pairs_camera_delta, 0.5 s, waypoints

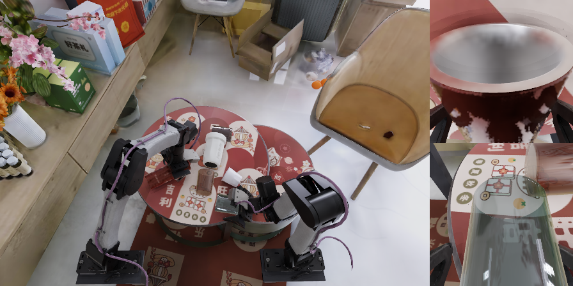R 51 246 975, -86 18 49, 16 -81 57, 90. L -168 111 1045, -19 62 76, 49 73 -47, 90. Camera 975, 2 -54 -84

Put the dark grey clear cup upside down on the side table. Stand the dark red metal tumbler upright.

R: position x=+0 y=-10 z=+3 rotation rx=+2.3 ry=+1.4 rz=+1.5 | L: position x=-9 y=+6 z=+3 rotation rx=-0.3 ry=-2.2 rz=+0.5
